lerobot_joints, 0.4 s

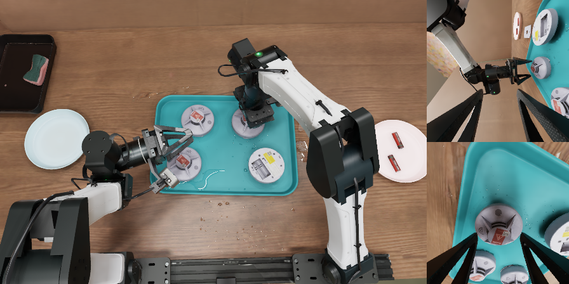R joints 24 130 108 -69 0 95, 400 -72 61, -1 -1 -100, -94 -33 2, 68. L joints 0 92 22 68 73 100, 294 94 189, 30 -95 0, 12 4 -99, 54. Camera 63 35 809, 33 0 -94, -3 -100 -1
{"right_j1.pos": 24.5, "right_j2.pos": 130.3, "right_j3.pos": 107.8, "right_j4.pos": -68.6, "right_j5.pos": 0.0, "right_j6.pos": 95.3, "right_grip.pos": 73, "left_j1.pos": 0.5, "left_j2.pos": 92.4, "left_j3.pos": 21.6, "left_j4.pos": 68.4, "left_j5.pos": 73.1, "left_j6.pos": 99.9, "left_grip.pos": 58}

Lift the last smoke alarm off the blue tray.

{"right_j1.pos": 24.7, "right_j2.pos": 130.4, "right_j3.pos": 109.3, "right_j4.pos": -70.1, "right_j5.pos": 0.2, "right_j6.pos": 95.6, "right_grip.pos": 74, "left_j1.pos": 0.5, "left_j2.pos": 92.3, "left_j3.pos": 21.6, "left_j4.pos": 68.4, "left_j5.pos": 73.1, "left_j6.pos": 99.9, "left_grip.pos": 59}
